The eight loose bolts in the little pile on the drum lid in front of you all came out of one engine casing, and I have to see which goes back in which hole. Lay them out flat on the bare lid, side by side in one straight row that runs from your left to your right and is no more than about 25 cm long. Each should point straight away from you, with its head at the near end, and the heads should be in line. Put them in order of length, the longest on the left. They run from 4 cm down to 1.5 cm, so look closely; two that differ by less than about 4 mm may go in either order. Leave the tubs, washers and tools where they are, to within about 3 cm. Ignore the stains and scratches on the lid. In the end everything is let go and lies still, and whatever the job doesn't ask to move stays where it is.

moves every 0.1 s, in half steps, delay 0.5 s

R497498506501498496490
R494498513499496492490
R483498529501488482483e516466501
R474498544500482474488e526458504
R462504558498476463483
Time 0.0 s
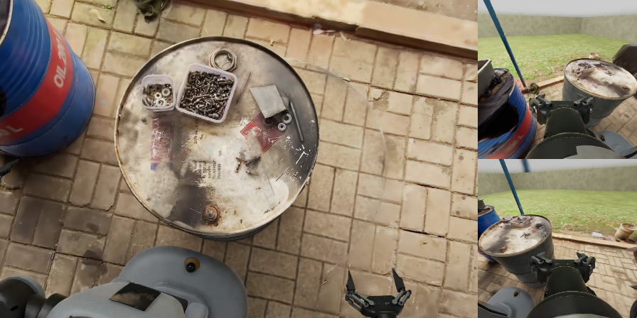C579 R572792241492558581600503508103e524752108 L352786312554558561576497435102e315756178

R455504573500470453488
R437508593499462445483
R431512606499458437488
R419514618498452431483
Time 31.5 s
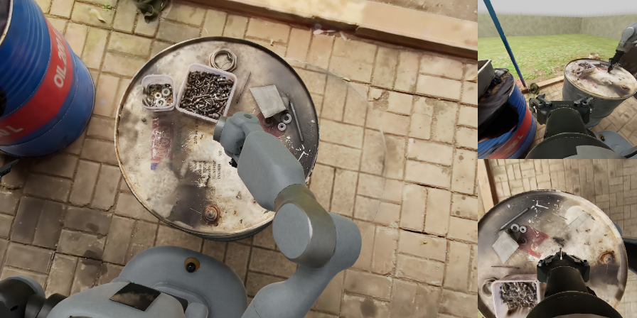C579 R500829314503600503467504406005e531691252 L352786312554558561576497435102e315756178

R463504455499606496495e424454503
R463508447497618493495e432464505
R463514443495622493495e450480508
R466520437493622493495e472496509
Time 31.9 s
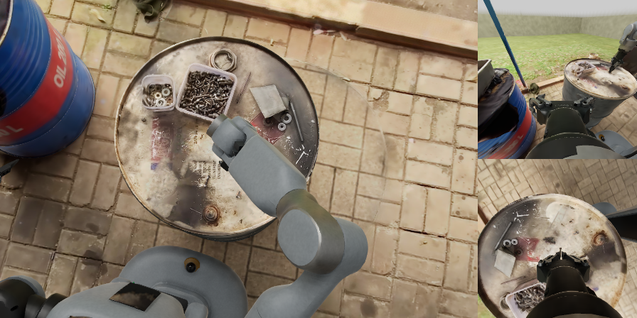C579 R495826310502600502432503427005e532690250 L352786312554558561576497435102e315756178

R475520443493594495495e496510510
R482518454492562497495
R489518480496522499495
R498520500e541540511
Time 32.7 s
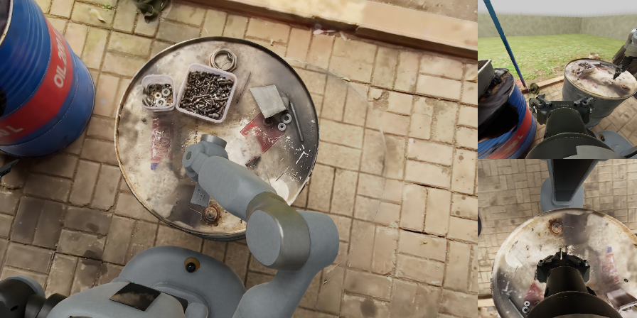C579 R483830294503600497404503528005e522685252 L352786312554558561576497435102e315756178

R501500506e512510500
R499500504
hold
hold
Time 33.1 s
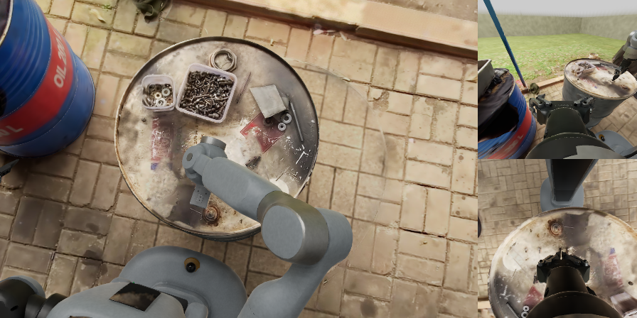C579 R483833293503600496404504528005e528691254 L352786312554558561576497435102e315756178

hold
hold
hold
hold
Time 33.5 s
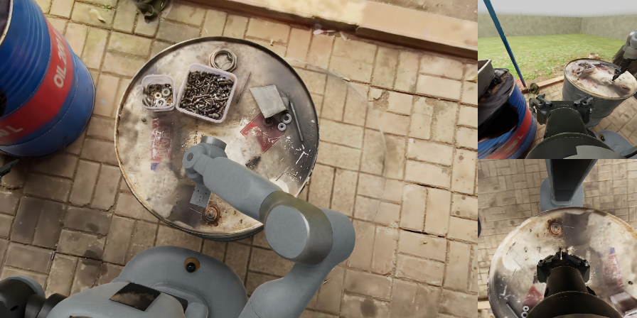C579 R483833293503600496404504529005e529692254 L352786312554558561576497435102e315756178

R500500500500500500514
R500500500500500500512
R500500500500500500510
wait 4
R500490500
R500480500
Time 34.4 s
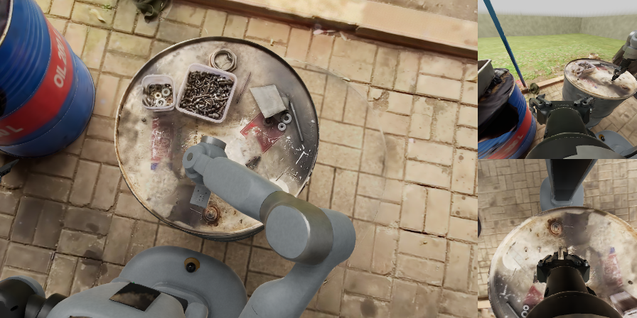C579 R483833294503600497404504529016e529692254 L352786312554558561576497435102e315756178

R517472509500504500500e542512483
R533470518500508500500e557520477
R562474539502516502500
R588476554502520502500
R607488561500524500500e549524476
R607498561500526500500e543534485
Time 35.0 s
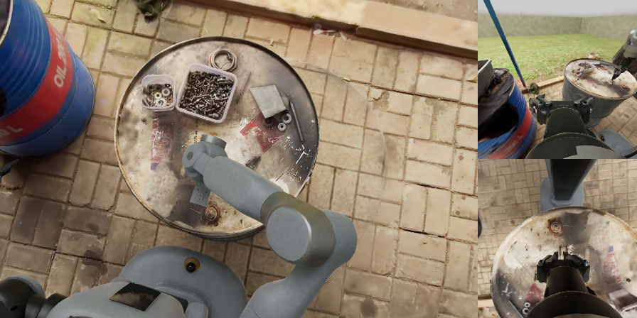C579 R484830294504600497404504529016e531692252 L352786312554558561576497435102e315756178

R579508548500520500500
R557512534500514500500
R526510513500506500500
R510504502
